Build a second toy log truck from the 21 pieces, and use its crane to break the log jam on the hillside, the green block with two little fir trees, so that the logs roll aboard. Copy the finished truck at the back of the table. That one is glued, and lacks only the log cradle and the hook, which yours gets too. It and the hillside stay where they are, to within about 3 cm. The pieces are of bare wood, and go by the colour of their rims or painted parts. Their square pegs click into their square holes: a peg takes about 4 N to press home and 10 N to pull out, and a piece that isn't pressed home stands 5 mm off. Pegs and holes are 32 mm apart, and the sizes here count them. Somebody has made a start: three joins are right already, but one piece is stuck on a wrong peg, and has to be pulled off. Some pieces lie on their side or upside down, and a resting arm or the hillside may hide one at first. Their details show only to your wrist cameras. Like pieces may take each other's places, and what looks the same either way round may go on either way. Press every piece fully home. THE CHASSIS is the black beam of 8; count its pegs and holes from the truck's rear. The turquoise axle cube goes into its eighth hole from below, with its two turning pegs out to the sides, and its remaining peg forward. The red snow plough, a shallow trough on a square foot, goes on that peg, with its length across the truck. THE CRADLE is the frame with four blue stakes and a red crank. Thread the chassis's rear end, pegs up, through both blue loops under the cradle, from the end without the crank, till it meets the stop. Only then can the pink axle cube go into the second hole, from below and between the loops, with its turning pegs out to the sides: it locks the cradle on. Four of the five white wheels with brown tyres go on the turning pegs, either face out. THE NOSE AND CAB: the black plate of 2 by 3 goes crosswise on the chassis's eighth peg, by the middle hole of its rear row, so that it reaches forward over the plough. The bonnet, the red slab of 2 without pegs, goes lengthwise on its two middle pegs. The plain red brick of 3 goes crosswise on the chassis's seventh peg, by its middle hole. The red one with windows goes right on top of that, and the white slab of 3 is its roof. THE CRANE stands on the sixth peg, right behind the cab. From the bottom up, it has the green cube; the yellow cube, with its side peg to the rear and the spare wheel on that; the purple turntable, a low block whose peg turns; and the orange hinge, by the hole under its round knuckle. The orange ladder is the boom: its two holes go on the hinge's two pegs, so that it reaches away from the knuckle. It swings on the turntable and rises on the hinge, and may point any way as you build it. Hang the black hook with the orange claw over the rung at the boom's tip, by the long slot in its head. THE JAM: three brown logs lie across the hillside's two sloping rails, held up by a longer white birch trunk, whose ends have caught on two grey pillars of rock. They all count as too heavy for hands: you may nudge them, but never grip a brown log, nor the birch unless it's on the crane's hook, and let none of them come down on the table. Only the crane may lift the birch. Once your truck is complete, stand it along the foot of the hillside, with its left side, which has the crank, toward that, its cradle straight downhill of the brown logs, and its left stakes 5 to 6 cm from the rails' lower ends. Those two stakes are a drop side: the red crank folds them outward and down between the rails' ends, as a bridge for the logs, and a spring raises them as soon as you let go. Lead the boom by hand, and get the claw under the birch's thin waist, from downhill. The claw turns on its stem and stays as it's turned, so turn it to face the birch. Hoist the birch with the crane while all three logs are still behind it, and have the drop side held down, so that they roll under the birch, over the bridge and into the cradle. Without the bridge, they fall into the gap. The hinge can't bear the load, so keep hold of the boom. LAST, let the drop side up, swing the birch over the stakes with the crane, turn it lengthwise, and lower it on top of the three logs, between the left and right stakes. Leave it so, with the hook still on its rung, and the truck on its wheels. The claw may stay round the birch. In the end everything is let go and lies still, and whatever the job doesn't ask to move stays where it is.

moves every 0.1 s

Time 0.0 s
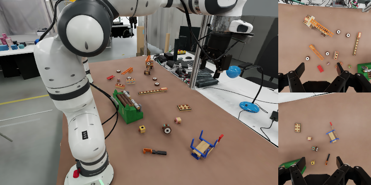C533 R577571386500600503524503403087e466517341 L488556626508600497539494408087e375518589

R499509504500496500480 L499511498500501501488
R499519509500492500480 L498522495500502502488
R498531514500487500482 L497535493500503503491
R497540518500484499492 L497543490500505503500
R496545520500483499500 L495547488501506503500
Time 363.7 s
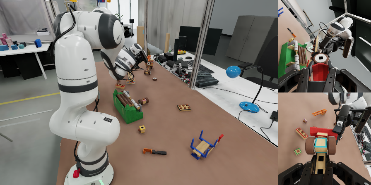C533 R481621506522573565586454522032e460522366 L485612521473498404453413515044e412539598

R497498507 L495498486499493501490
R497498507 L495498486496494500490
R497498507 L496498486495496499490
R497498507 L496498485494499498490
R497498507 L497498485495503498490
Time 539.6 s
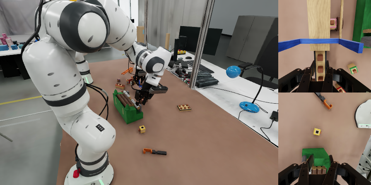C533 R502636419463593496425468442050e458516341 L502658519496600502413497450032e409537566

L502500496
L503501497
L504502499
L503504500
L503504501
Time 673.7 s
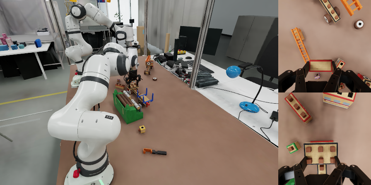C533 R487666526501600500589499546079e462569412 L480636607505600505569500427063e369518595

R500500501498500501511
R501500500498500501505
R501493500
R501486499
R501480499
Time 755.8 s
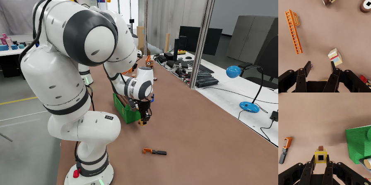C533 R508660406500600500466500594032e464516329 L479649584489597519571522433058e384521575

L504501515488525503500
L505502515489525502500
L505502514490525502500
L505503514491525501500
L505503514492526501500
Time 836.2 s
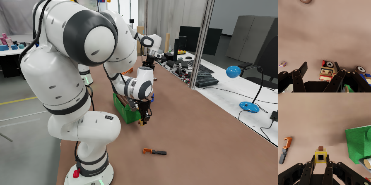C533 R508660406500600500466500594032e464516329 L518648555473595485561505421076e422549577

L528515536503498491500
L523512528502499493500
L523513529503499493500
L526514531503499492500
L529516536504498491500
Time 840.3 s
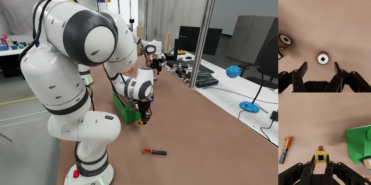C533 R508660406500600500466500594032e464516329 L545667598500600500572500431076e431565586

L498500499
L498500499
L498500499
L498500499
L498500499
L498500499
L498500499
L498500499
L499499499
L499498499
L499498499
L499498499
L499507499
L499516498
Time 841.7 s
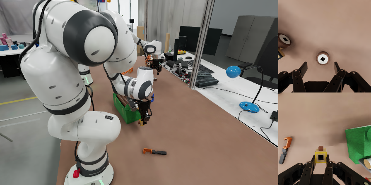C533 R508660406500600500466500594032e464516329 L545668598500600500572500431076e432565586

L499523498
L500526498
L501522498
L502519498
L502515499
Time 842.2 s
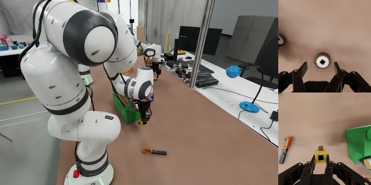C533 R508660406500600500466500594032e464516329 L544677597500600500572500431076e433568586

L502512499
L502509499
L503509499
L503509499
L503508499
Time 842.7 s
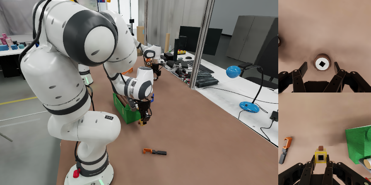C533 R508660406500600500466500594032e464516329 L544680597500600500572500431076e433569586

L503508499
L503507499
L503505499
L503503499
L503502500
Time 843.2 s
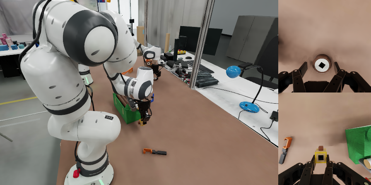C533 R508660406500600500466500594032e464516329 L544682597500600500572500431076e434570586

L503501500
L503501500
L503501500
L503501500
L503500500
L503500500
L502500499
L502500499
hold
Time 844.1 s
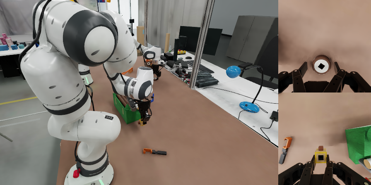C533 R508660406500600500466500594032e464516329 L545682597500600500572500431076e434571586

hold
hold
hold
hold
hold
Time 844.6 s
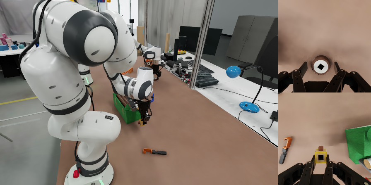C533 R508660406500600500466500594032e464516329 L545682597500600500572500431076e434571586

hold
hold
hold
R501491507500502503490 L498499499500500501460
R501482514500504506490 L498499499500500501460
R503474526501507510490 L498497499500500501460
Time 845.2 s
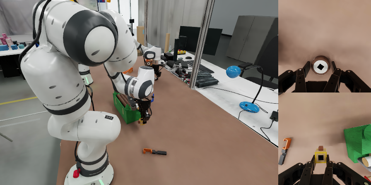C533 R508659407497600501469499595032e464516329 L545682597500600500572500431057e434571586

R504468536501509514490 L498495499500500501460
R505470536501509514490 L498494499500500501460
R507472538500510515490 L497488499500500501460
R509476540499510516490 L497483499500500501460
R509481535498509514490 L496482499
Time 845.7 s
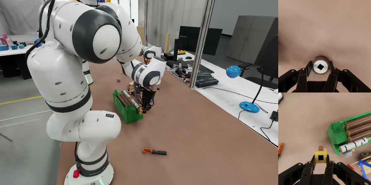C533 R508648420479597506484490598032e466517334 L546681597501600500572499431051e434571586

R511483539498509514490 L494475500
R510484542498510515490 L493468500
R509487536498508513490 L492470500
R511488539498509514490 L492466500
R511488542499510516490 L491464500
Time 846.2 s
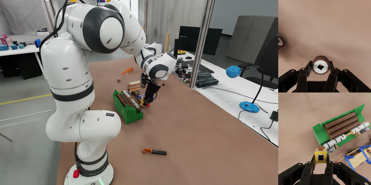C533 R509642433461592512500487599032e466518349 L547672597501600500572499431051e433568586

R510490536499508513490 L491470500
R512491539499508513490 L489471493500502501490
R512491542499509515490 L486473486500503500490
R511493535499507513490 L485479485
R512495533499507512490 L480477476500504499490
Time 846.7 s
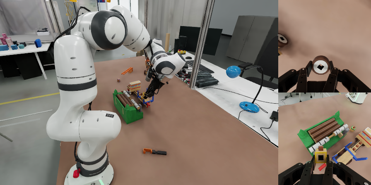C533 R511639446448583519516487598032e467523366 L547664593503600499571498430051e431563585

R510497533499507512490 L477474470500506498490
R507497536500508514490 L475470465500507496490
R506498528499505510490 L477475473501506496490
R506499528498506511490 L475475473501506496490
R505498531498507512490 L474476472501507495490
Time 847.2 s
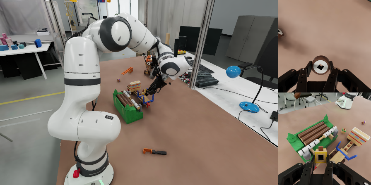C533 R513638455440576525525488596032e470528376 L545656582506600498568494427051e426554581

R504497536499509514490 L473475468501508494490
R504498528498507511490 L475481476501507495490
R505501528498507512490 L473480474502507495490
R504502531498507513490 L473480473502508495490
R504502535499508515490 L472478468502509494490
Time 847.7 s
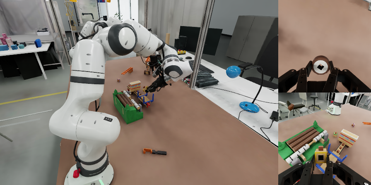C533 R515638467432565534538491592032e475535383 L541649568512599495562489422051e419545578

R504502527498506511490 L475482476502507495490
R503505523498505510490 L475482475502507494490
R501505520498504509490 L474482473502507494490
R500504521499504509490 L473481468502508493490
R500503516498502507490 L476484476502507495490
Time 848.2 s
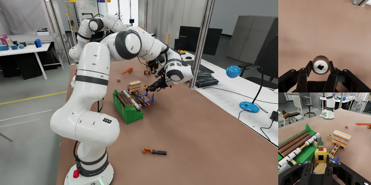C533 R516641474429558540545495589032e479541388 L536643555518598494554484418051e413539575

R500503513498502506490 L475484475502507494490
R500502512498501506490 L475484474501507494490
R499502512499502506490 L474483469501507493490
R499501509499501505490 L476486477502506494490
R498500506499500504490 L476486475502506494490
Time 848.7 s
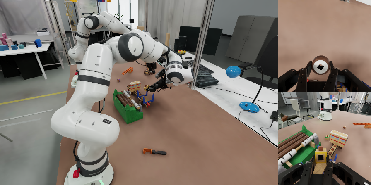C533 R517642477428556542548496588032e481544390 L533638543523597491547481414051e408534573

R497498505498499504490 L476486472502506493490
R497497504498499503490 L475485467501507493490
R497496504498499503490 L477488476501506494490
R497497504499500503490 L476488475501506494490
R497497503499500503490 L477487474502506493490
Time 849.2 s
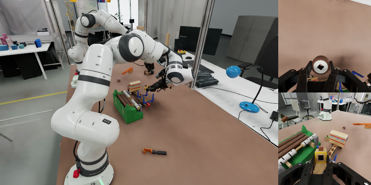C533 R517642477428555542548497588032e482544390 L528634529529595488539477411051e403531570

R497498503498500503490 L475487468501507492490
R497498503498499503490 L478489475501505494490
R497498503498499503490 L477490474501505494490
R497498503499499503490 L477490473501506493490
R497498502498499503490 L476489468501507492490
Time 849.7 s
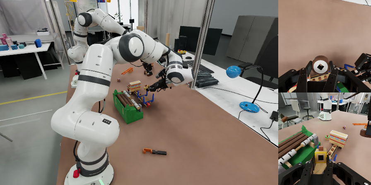C533 R517642477428555542548497588032e482544390 L524630516534593485530474408051e399529568

R497498502498499503490 L478492476501505493490
R497497502499499503490 L478492474501505493490
R497497503 L478492473501506493490
R497497503 L477492467501507492490
R497498503 L479493476501506494490
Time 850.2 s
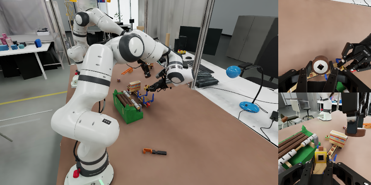C533 R517642477427555542548497588032e482544390 L519628502540590482521472406051e396528566

R497498503 L478495474500506494490
R497498503 L479495474500506493490
R497498503 L480496474500506493490
R497497503 L480497475501505493490
R497498503 L481499479501505494490
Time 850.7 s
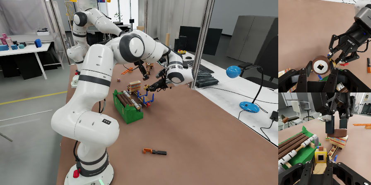C533 R517642477427554541548497588032e482545391 L515626490543587478513470406051e395528563

R499499502 L484501485500504495490
L487502490500503496490
L490503494500503496490
L491503496501502496490
L492503498501502497490
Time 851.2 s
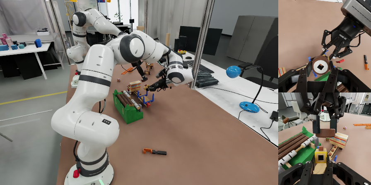C533 R517642478426554541547498588032e483545391 L512626483546586476508469405051e394528562

L492504498501502497490
L493505498500502497490
L494506497500502497490
L494506498500501497490
L494505500500501497490
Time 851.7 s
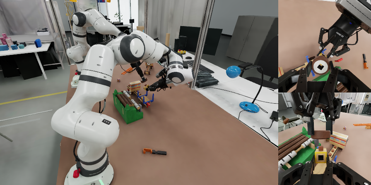C533 R516642478426553541547499588032e483546391 L511627481546585475506469405051e394528561

L495504502
L495503504
L496502505
L496502505
L496502504
L496502504
L495502504
L496502504
L496502504
L496502505
L496502505
L496502505
L497505504500500499490
L498507503500499500490
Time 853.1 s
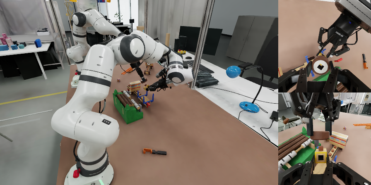C533 R516642478426553541547499588032e483546391 L511628481547585475506469405051e395528561

L499508502499498501490
L500508501
L501508500
L502507500
L503506499
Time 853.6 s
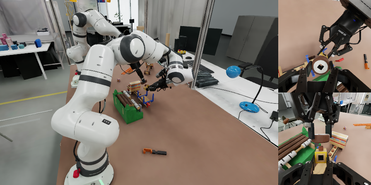C533 R516642478426553541547499588032e483546391 L510630481546585475508468405051e395529560

L503505499
L504503499
L504502498
L503501498
L503501499
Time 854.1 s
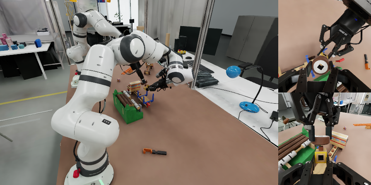C533 R516642478426553541547499588032e483546391 L511631481546585475508468406051e396529560

L502501499
L502500499
L502500499
L502500499
L502500499
L502500499
L502500499
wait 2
L501501499
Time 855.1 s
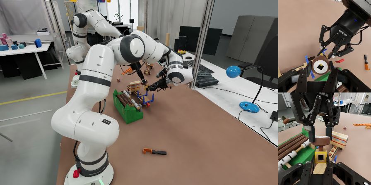C533 R516642478426553541547499588032e483546391 L512632481546585475508468406051e397530560

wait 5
L500501500
L501502499
hold
hold
hold
hold
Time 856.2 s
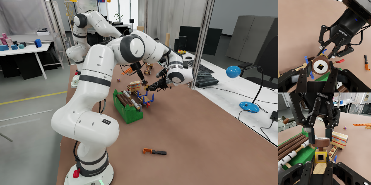C533 R516642478426553541547499588032e483546391 L512632480546585475508468406051e397530559

L501501500
L501502500
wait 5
L501501500
L501502499
L501502499
hold
hold
hold
L502502499
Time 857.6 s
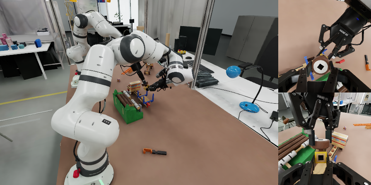C533 R517642478426553541547499588032e483546391 L512633480546585475508468406051e398531559

L502502499
L502502499
hold
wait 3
R498498501 L501502500500499501490
R497497501 L501505500
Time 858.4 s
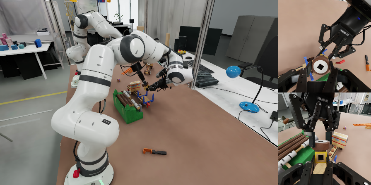C533 R517642478426553541547499588032e483546391 L513634480546585475508468406051e398531558

R497497501 L501505500
R496496502 L502508499
R495494502 L502511499501500502490
R495494503 L502511499
R495493503 L502513499
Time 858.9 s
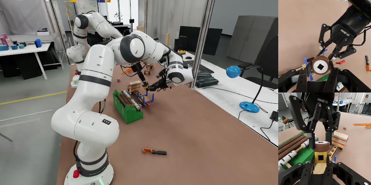C533 R517642478426554541548499588032e483546391 L513635480546585475509468406051e399532558

R493491504501499500490 L502514500
R493491504 L502514500
R493490504 L501514500
R493490504 L501514500
R493490504 L501513500
R493490504 L501513500
R493490504 L501513500
R493490504 L501513500
R493490504 L501513500
R493490504 L501513500
R493490504 L501513500
R493490504 L501513500
R493490504 L501513500
R493490504 L501513500
R493490504 L501513500
R493490504 L501513500
R493490504 L502514500
R493490504 L502515500
R493490505 L502515500501500501490
R493490505 L502515500
R492490505 L502515500502499499490
R493490505 L502515500502499498490
R493490504 L502515500500499497490
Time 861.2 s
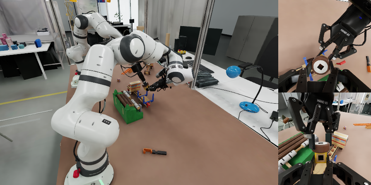C533 R517642478426554540547498588031e483545391 L514636479548585476509468406051e399532557

R493491504 L502515500498500497490
R492491504 L502515500497502499490
R492490505 L501514501497502502490
R491490505 L501513501498503504490
R491490505 L501513501498503506490
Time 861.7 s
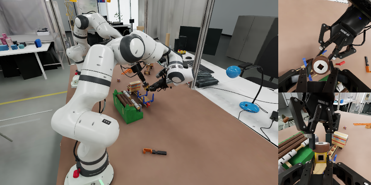C533 R517642478427555540547498588032e483545391 L514636479549584474508466406051e399532557

R491489505 L501513501500502506490
R491489505 L501513500501501507490
R491489505 L501513500503500507490
R491490505 L501513500505500506490
R491490504 L501513500505499505490
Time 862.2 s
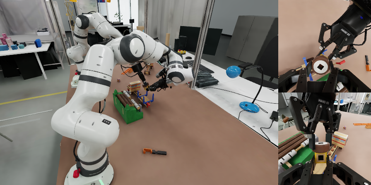C533 R517642478427555540547498588032e483545391 L514636479545586475509468406051e400532558

R491490504 L501513500506498503490
R491491504 L501514500505498501490
R491491504 L501514500505497499490
R491491504 L501514500503498498490
R491491505 L501514500502498497490
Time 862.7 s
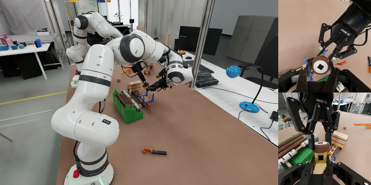C533 R517642478427555540547497588031e483545391 L514636479547586479511471405051e399532556

R491491505 L501514501499500497490
R491491505 L501514501497501498490
R491490505 L501514502497502500490
R491490505500500503490 L501513502497502502490
R491490505500500503490 L500513502499502503490
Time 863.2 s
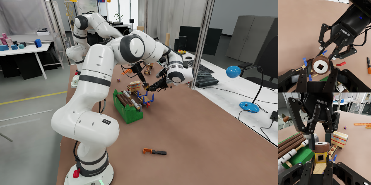C533 R517642478427555540546497589031e483545391 L514636479549584477510469406051e399532556

R491490505500500503490 L500513502500502504490
R491490505500500503490 L500513502500502503490
R491490505500500503490 L500513502500502503490
R491490505500500503490 L500513502500502503490
R491490505500500503490 L500513502500502503490
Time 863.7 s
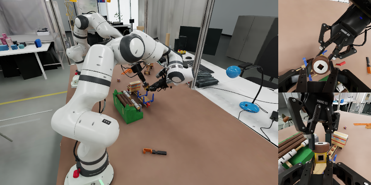C533 R517642478427555540547497588031e483545391 L514636479548584477510468406051e399533557

R491490505500500503490 L500513502500502503490
R491490505 L500513502501501503490
R491490505 L500513502501501503490
R491490505 L500513502501501503490
R491490505 L500513502501501503490
R491490505 L500513502501501503490
R491490505 L500513502501501503490
R491490505 L500513502501501503490
R491490505 L500513502501501503490
R495495502 L500506501501501503532
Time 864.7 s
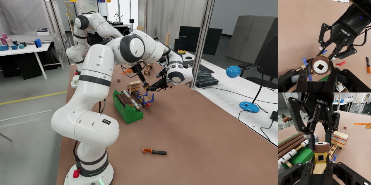C533 R517642478427555540547498588031e483545391 L514636479548584476510468406051e399533557

R500500500 L500500500501501503532
L500500500501501503532
R506505498 L498500500501502503524
R511509495 L495498503501502503514
R513511494498502500490 L492495504501502503505
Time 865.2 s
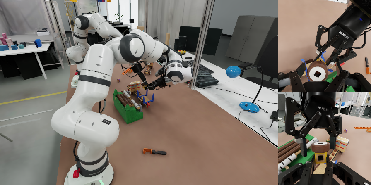C533 R514639479425552540545497589031e482545390 L515635478548584476510467406084e400533557

R512511494 L488490507501501503500
R511511495 L485484509502501503500
R510511496 L481479511502501503500
R509511496 L478477513502501503500
R509511496 L476479514502501504500
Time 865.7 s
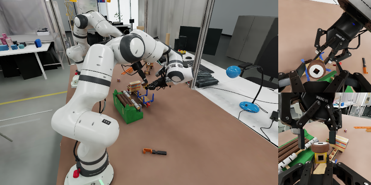C533 R515639479425552540546497589031e483545390 L515630478549583475509467406084e398531558

R509511496 L476484515502501504500
R509511496 L476488515503502504500
R509511496 L478491515503502504500
R508511496 L478492514503502504500
R507510497 L479492514502502504500
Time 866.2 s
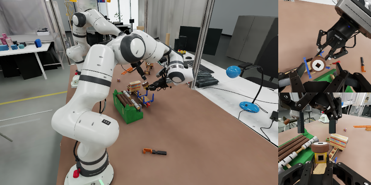C533 R516641478425552541547498588031e483545390 L512625479549584475510467406084e395528560

R504507499 L479492514502502504500
R502505501 L479494513502501504500
R502503502 L481496513503501504500
R502502502 L482499512503501504500
R502502502 L483500511502501504500
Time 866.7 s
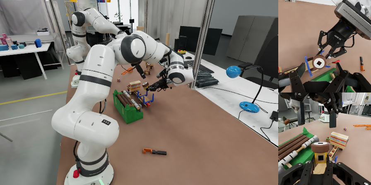C533 R517641477425552541547499588031e484546391 L511623480549584475510467406084e393527561

R502503502 L483501510502502503500
R502503502 L484501510502502503500
R502503501 L484500510502502503500
R502503501 L485499510502502503500
R502503501 L485499510502502503500
R502503501 L485499510502501503500
R502503501 L485500509502501503500
R502503501 L485500509502501503500
R502502501 L485500509502501503500
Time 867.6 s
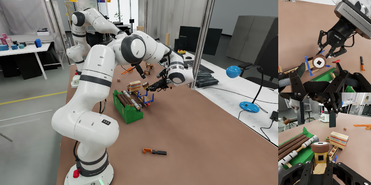C533 R517642478425552540547499588031e484546391 L511623480548584475510467406084e393527561

R502501501 L485500509502501503500
L485500509502501503500
L486499509502501503500
L490499508
L494499505
